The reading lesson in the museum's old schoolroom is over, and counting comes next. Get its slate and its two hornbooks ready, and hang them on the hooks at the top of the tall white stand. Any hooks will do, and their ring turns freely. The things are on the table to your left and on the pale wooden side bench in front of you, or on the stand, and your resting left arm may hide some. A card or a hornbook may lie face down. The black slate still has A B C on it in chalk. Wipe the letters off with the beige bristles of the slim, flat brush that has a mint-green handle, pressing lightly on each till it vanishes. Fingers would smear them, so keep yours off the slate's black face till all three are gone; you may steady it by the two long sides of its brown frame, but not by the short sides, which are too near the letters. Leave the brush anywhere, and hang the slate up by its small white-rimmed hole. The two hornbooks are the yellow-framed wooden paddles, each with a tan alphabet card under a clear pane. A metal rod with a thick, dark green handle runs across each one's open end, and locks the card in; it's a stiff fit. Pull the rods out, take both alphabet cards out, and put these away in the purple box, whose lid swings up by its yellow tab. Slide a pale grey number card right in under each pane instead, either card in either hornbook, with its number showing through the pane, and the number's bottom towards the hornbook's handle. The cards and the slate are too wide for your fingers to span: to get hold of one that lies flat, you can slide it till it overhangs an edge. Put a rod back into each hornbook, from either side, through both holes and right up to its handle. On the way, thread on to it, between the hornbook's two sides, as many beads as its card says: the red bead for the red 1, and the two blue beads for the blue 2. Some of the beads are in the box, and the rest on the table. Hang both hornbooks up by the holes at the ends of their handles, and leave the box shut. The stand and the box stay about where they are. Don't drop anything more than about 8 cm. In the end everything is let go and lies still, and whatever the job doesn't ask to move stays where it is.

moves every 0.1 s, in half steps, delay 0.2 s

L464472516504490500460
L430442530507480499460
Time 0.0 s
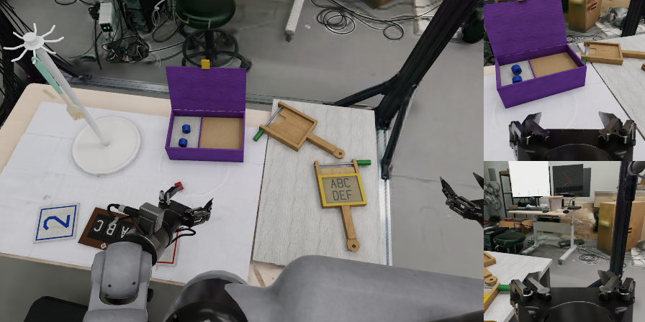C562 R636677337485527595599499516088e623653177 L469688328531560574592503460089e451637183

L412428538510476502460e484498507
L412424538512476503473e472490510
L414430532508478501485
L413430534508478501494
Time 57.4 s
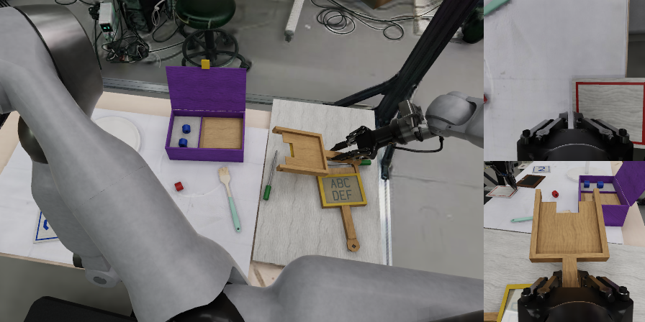C562 R557691357423563495494500600022e652591296 L442712300502596529483529406016e440557310

L489496416517494496500
L488498418517496496500
L486496421520496497500
L483498424519494497500
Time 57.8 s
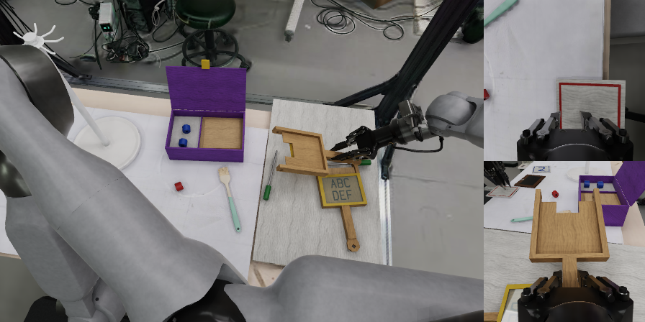C562 R557691357423563495494500600022e652591296 L441709290505590544485544412030e429565304

L489500448510496497500
L489500459507498499500
L493498465512500498500
L490500461509498499500
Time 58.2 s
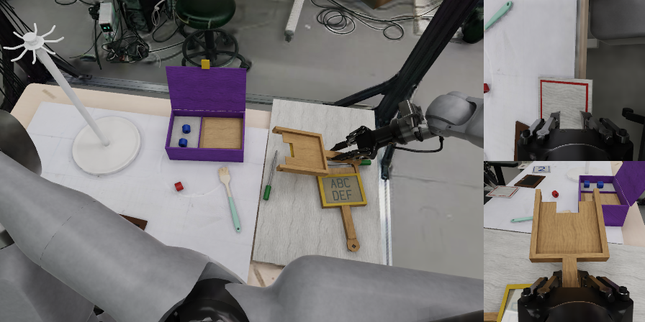C562 R557691357423563495494500600022e652591296 L439708278506584555488555417030e416577293

L493500469506498500500e474514451
L494500476506500500500e478508457
L493500484506500500500
L494500487
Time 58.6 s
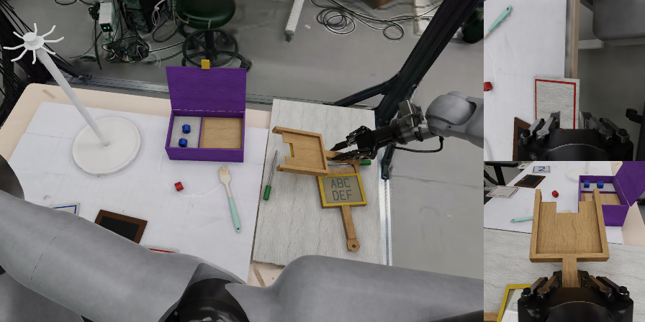C562 R557691357423563495494500600022e652591296 L438708272507580560489560421030e411582284

L498498488504500500500
L497498486
L496500483503500499500
L499500487e491504475
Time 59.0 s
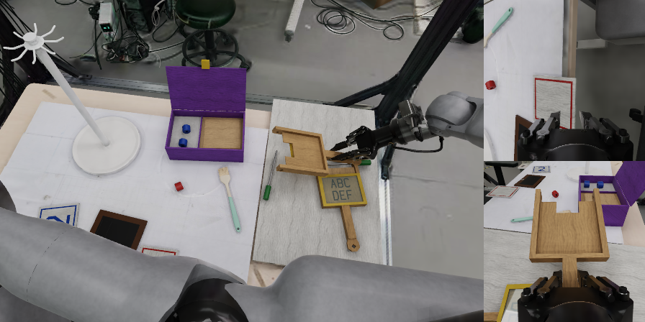C562 R557691357423563495494500600022e652591296 L437707269507577563490563423030e409584279

L499502491e493500480
hold
hold
hold
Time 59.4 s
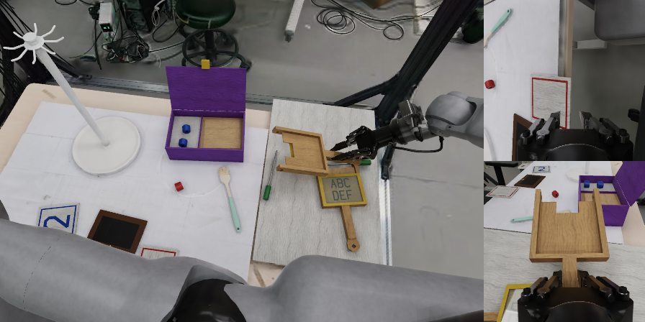C562 R557691357423563495494500600022e652591296 L437707267507577564490564424030e407585276

hold
L499518504513506499500
L499536508527512498500
L497540514525510497500
L496532522520508499500
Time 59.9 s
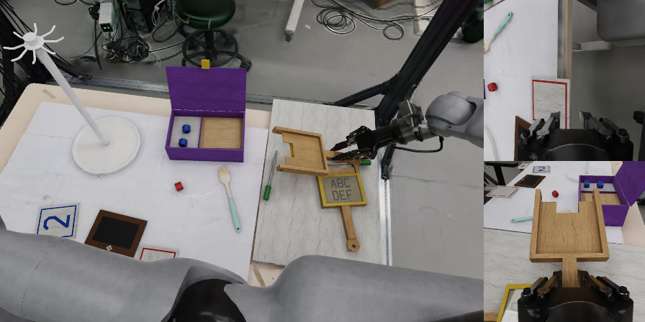C562 R557691357423563495494500600022e652591296 L438710267510573568488569428030e406587272

L497516518511504500500
L499506519
L504502523
L505500526
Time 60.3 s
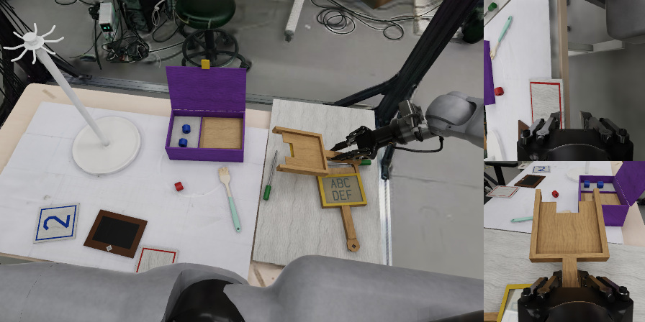C562 R557691357423563495494500600022e652591296 L437715270514565575486576436030e403594262

L502500516
L503498514
L503500514
L504500517
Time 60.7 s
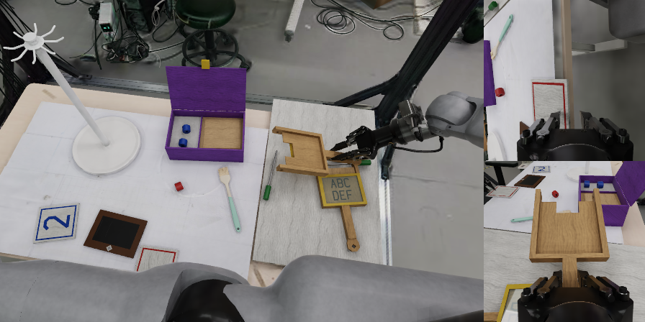C562 R557691357423563495494500600022e652591296 L438715273514565575486576437030e403593263

L504500517
L503500519
L501498513
L501498509503500499471
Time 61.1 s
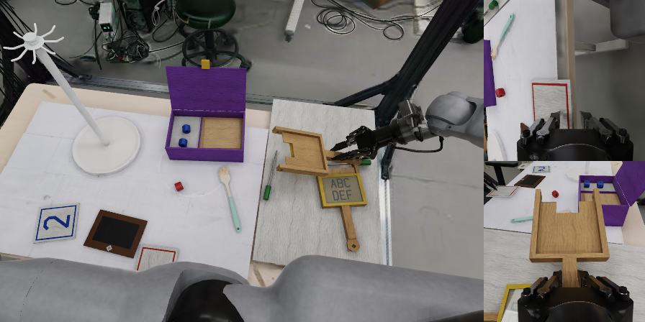C562 R557691357423563495494500600022e652591296 L438716275514565575486576437030e404593264

L500500504501500498471
L499504497498500499482
L499506497497498501483
L499506497497498501484
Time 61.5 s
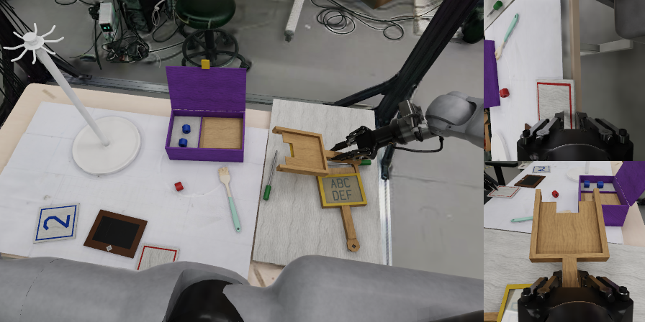C562 R557691357423563495494500600022e652591296 L439715277515563576486577438018e404592264

L499504497497498501484
L499504497
L499506497
L497506497
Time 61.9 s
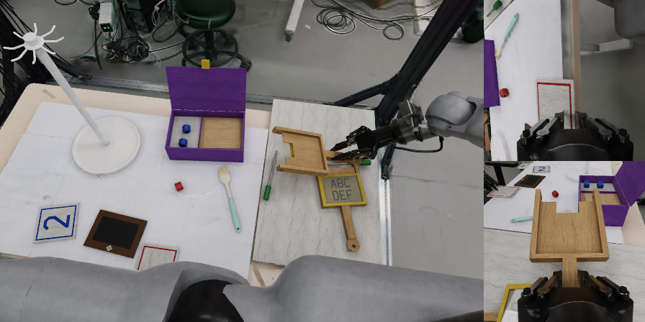C562 R557691357423563495494500600022e652591296 L439715277515564576486577438018e404592264

L499506497
L499506497
L499504497
L499504497
L497506497
L500474506496500500490
L502444516493500501490
L504428521491500501490
L508428518491500501488
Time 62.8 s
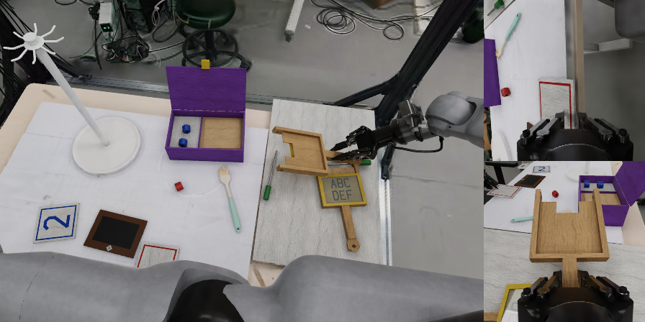C562 R557691357423563495494500600022e652591296 L438711278514565575486576437015e405589269

L508428518491500501491
L507428516489498500494
L501434524478492500500e577390576
L497440533468486500500e612358580
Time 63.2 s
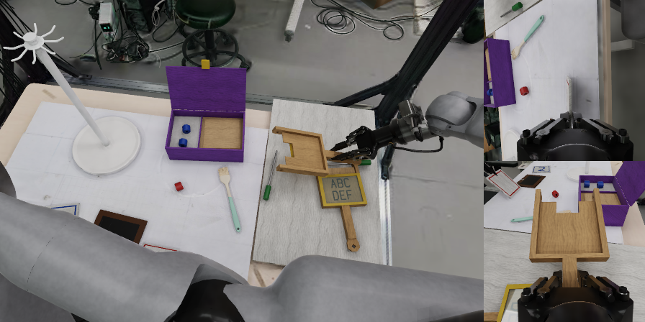C562 R557691357423563495494500600022e652591296 L439696283514569571485573433004e414575286

L493448545468484500500
L494464541468484500498
L496474542468484498498
L499480540468484498498
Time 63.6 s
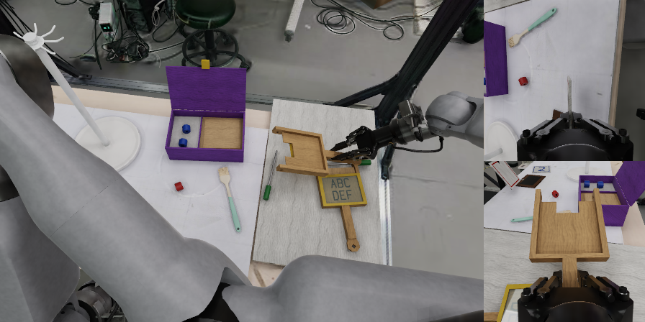C562 R557691357423563495494500600022e652591296 L437686289507584554494554416004e437552302

L497482540468486498498
L496484537467488497498
L489484539466488499498
L488484540466488499498e613496513
